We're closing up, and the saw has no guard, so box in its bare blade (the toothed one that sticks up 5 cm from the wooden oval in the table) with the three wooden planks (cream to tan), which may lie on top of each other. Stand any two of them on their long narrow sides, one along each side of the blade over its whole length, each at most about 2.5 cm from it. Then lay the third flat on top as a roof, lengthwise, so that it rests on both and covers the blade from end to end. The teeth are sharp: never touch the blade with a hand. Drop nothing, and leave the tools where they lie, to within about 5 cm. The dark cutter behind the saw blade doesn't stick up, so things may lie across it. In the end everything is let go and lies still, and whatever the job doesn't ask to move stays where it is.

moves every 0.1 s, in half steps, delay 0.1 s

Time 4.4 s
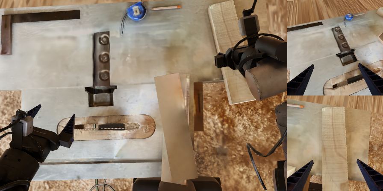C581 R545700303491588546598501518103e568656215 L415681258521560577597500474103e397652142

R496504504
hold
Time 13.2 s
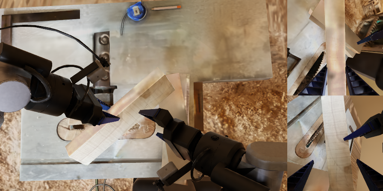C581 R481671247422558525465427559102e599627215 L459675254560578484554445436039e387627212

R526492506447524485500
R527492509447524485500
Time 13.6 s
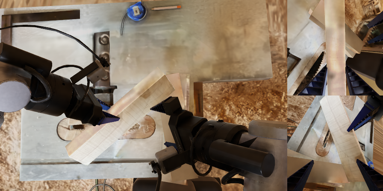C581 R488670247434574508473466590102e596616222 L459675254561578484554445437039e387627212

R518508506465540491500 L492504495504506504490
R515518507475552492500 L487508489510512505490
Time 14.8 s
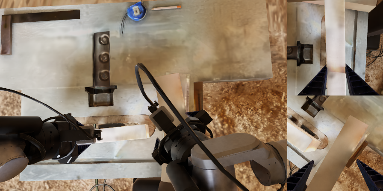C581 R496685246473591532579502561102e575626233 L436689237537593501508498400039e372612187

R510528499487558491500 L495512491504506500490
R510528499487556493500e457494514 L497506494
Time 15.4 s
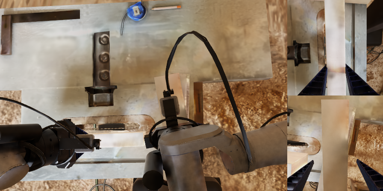C581 R498691246495596529599500517102e564626236 L434691235536593502504500400039e372611185

Re502490502
hold
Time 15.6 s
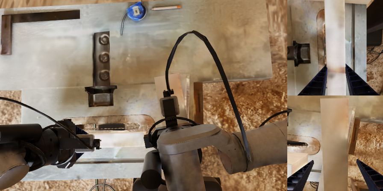C581 R498691246495596529599500517102e563626237 L434691235536593502504500400039e372611185

hold
hold
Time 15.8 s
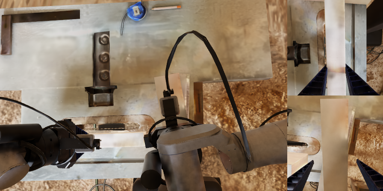C581 R498691246495596529599500516102e563626237 L434691235536593502504500400039e372611185

R500512500 L500510500
R500524500 L500520498
R502548498e504502498 L504542498
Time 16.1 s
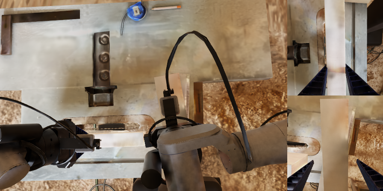C581 R498693246495596529599500516102e563626237 L434692235536593502504500400039e372612185

R502566498500500500500e504510496 L504560496
R506564503 L505554494
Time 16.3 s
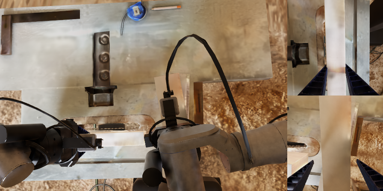C581 R498700246495595529599501516102e564627236 L434699235536593502504501400039e372616185

R504556498 L502542496
R500534496 L502526498
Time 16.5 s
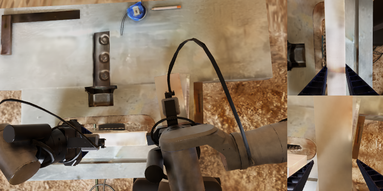C581 R498706246495595529599500516102e564629235 L434703235536593502504501400039e373619185

R500520496 L502516496
R498508498500500502460 L502508498500500498514
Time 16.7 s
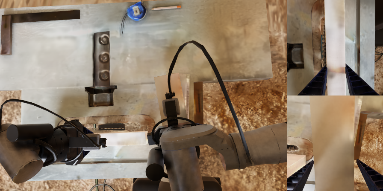C581 R499707246495596529599500516102e564630235 L434705235536593502504500400039e373621184

R500504498500500500460 L502504498500500498511
R500500500500500500471 L500504496498498500508
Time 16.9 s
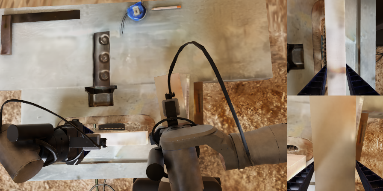C581 R499708246495596529599501515083e564631235 L435705235536593502503501400045e373621184

R500500500500500500483 L500502496
R500500500500500500483 L500502496
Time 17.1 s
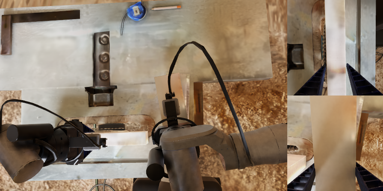C581 R499708246495596529599501515077e564631235 L435705235536593502504501400049e373621184

R500500500500500500483
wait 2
R500486500 L500496498
R500474500500498500490 L500490500
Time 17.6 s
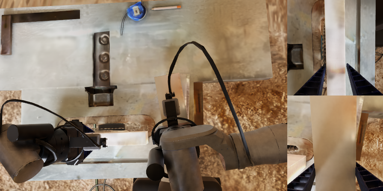C581 R499708246495596528599500515077e564630235 L435705235536593502504500400049e373621184

R498456502505484494490 L500474500
R498444504507472491490 L498462502
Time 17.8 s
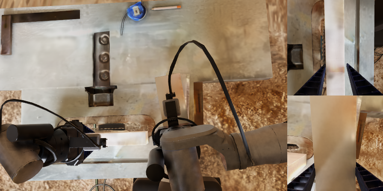C581 R500704246496596529598498519077e564628236 L435703235537593501505500400049e373619184

R491452507509456485490e476444522 L499456510498498500516
R489464513512444481490e470442521 L501454516496494498516
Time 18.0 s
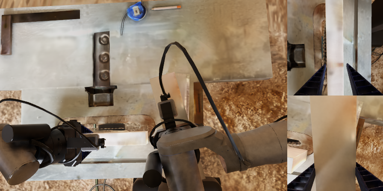C581 R499700246497595530595494530077e562625237 L435700235537593501505499400052e373618185

R482474518514440479490 L501452534490488497509
R476480522518442482490 L502452544484484497500
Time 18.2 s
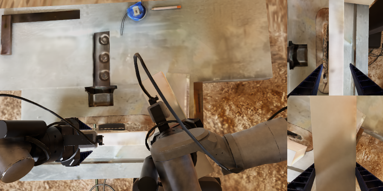C581 R498697247497594533586485549077e559619239 L435695236538593499508496400064e373617187

R472484526520442482490 L509450553485480493500
R472484526518440482490 L507450553483478492500
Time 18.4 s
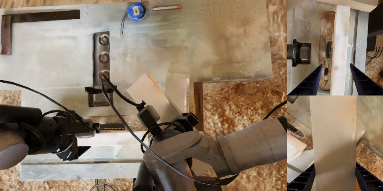C581 R496695250496592539572476565077e556616240 L436690241540592496514489402064e374618191

R472484526519440486490 L507450553482480494500
R471484530523442488490 L507450553482480494500
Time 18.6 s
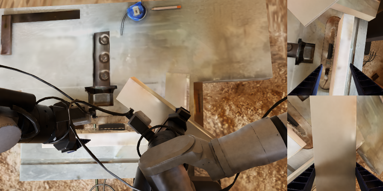C581 R493694252492590543554467577077e553613240 L437685245542590492521482404064e376619196

R472486526525442490490 L511452551483478492500
R472486526525442494490 L511454551483478492500
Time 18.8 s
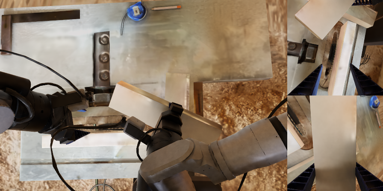C581 R489692256484585550530456585077e554610241 L438679252546588489530473409064e380620203

R474486524525440494490 L526464547481480492500
R474486526526440496490 L538474542481478492500
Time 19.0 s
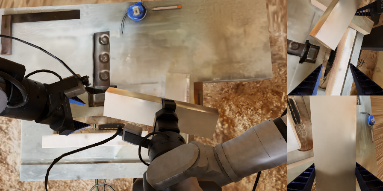C581 R486691259474581552510448585077e556608241 L440675256549586486536465413064e383621209

R472486524526442500490e551496493 L549484537481478492500
R474488524524442502490e561502490 L553488535480478494500
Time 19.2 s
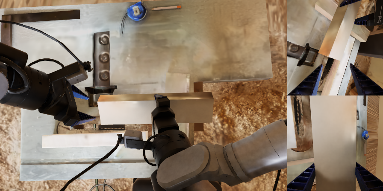C581 R483690261465577553496442581077e559607240 L444674259552584485541460418064e386622213

R472492522522442506490 L557490533479478492500e538494546
R474490524523442510490 L555490533479478492500e536490541
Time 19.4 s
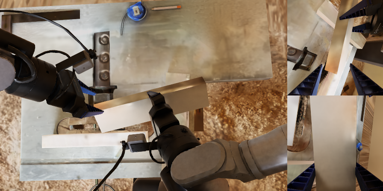C581 R480689263453572551480435573077e566607239 L449673262556581483546452425064e390622217

R476490524523446510490 L549494535480478494500
R480492526521448508490e556518477 L553492531480480494500
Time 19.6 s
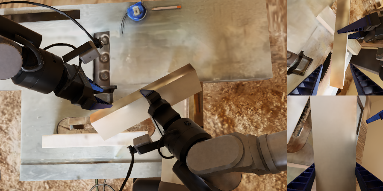C581 R476688265439566545468428562077e573607237 L455672266559578481551446433064e394622221

R484494521515462507490e540520482 L538492524486484495500
R492492519509480507490 L525494516492490495500
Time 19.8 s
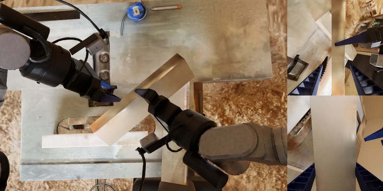C581 R474688267429561536459423548077e578609235 L461671269563575480554439442064e398623225

R491492507506490503490 L509498509496496498500
R495496506 L504498502e500488504
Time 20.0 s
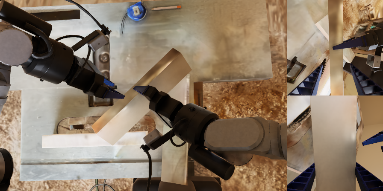C581 R473687268427559534458422545077e579609234 L462671270564574480555438444064e399622226

R498496502 L500498502e496488500
R498496502 L496498504
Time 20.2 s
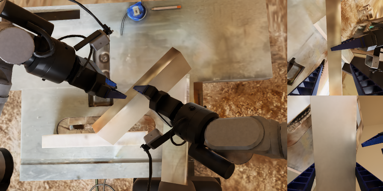C581 R473687268427559534458422545077e579609234 L462671269564574479554437444064e399622226

R498496502 L498498502
R498496500
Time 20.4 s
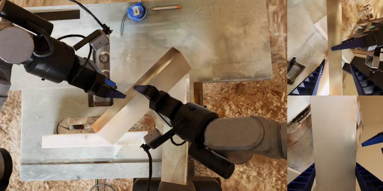C581 R473687268427559534458422545077e579609234 L462671270564574479554438444064e399622226

R498496500
R498496500
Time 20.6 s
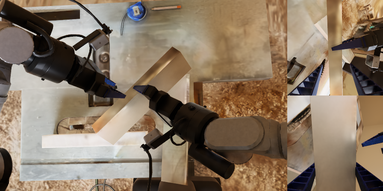C581 R473687268427559534457421545077e579609234 L462671270564574480555438444064e399621226

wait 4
L512510499502500502495
L522522496502500502495
L537542487500500500493
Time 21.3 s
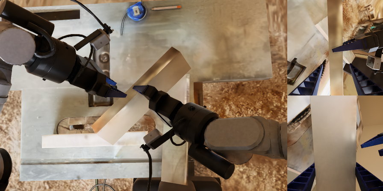C581 R473687268427559534457421545077e579609234 L463672270563575481555439443062e399622226

L546556484500500500495
L535544485
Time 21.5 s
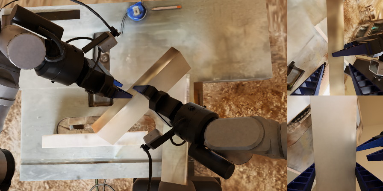C581 R473687268427559534457421545077e579609234 L467677269563575482555439443057e400624226

L519524490
Re506510497 L509512495498500502466
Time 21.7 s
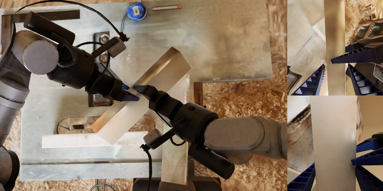C581 R473687268427559534457421545077e579609234 L470680268563575481555440442056e401626226

Re506510497 L504506496498500502466
L502502498498500500479
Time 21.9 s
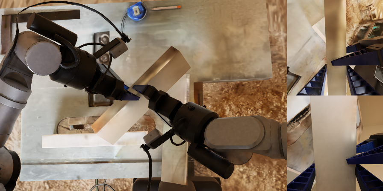C581 R473686268427559534457421544077e580610234 L471681268563575481555439443041e401626226

L500502500500500500483
L500502500500500500483
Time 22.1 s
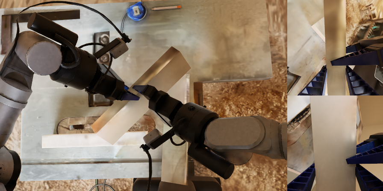C581 R473686268427559534458421544077e580610234 L471681268563575481555439443040e401627226

L500502500500500500483
hold
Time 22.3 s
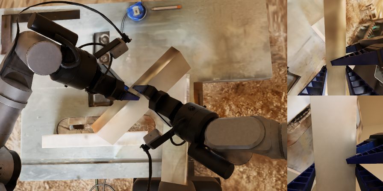C581 R473686268427559534458421544077e580610234 L471681268563575481555439443040e401627226

hold
hold
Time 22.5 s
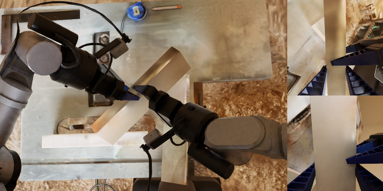C581 R473686268427559534457421544077e580610234 L471681268563575481555439443040e401627226

hold
R500500500500500500527
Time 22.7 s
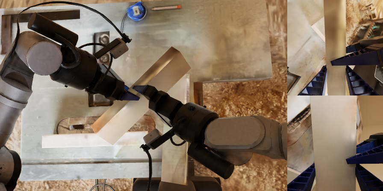C581 R473686268427559534457421544077e580610234 L471681267563575481555439443040e401627226

R500500500500500500527
R500502500500500500520
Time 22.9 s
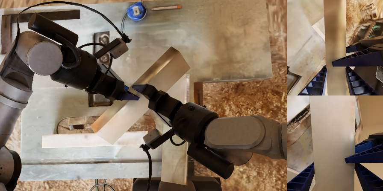C581 R473686268427559534458421544091e580610234 L471682268562576481556440443039e401627226

R502504500 L504496500
L502496500
